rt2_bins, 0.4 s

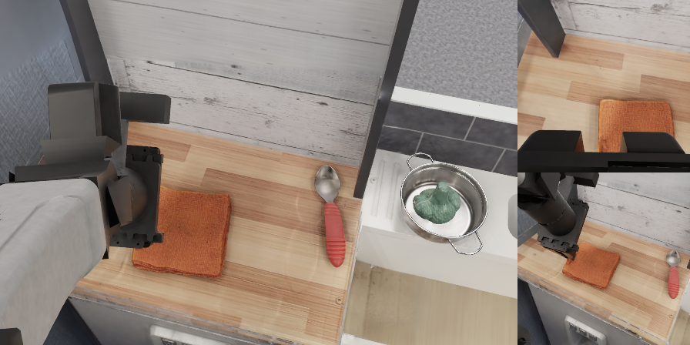R 255 80 36, 56 10 -82, 17 -99 0, 7. Camera -12 -128 603, 55 14 -82, 25 -97 0

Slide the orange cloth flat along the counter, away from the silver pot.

0 128 188 121 130 127 131 255
